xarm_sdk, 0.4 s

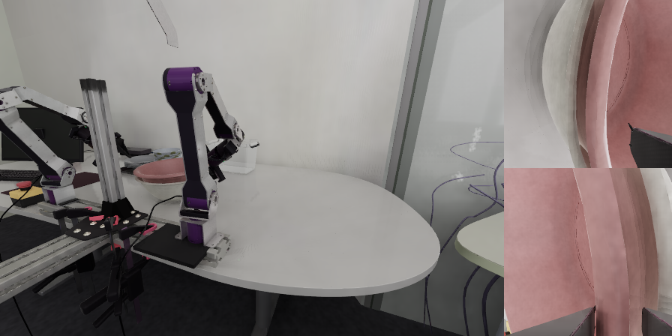R 240 -118 131, 6 81 -58, -8 -57 -81, 24. L 188 202 148, 27 -70 -66, 26 -61 75, 68. Camera -372 -583 348, 90 36 -27, 37 -93 0
right.set_servo_cartesian([240.0, -118.3, 130.9, -125.4, 2.0, -5.3])
right.set_gripper_position(228)
left.set_servo_cartesian([188.2, 202.2, 148.2, 131.4, 1.0, 22.3])
left.set_gripper_position(647)

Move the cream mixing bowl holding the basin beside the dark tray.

right.set_servo_cartesian([244.0, -136.8, 140.7, -131.8, 0.5, -6.3])
right.set_gripper_position(651)
left.set_servo_cartesian([202.1, 171.6, 139.1, 131.7, -0.1, 21.8])
left.set_gripper_position(654)
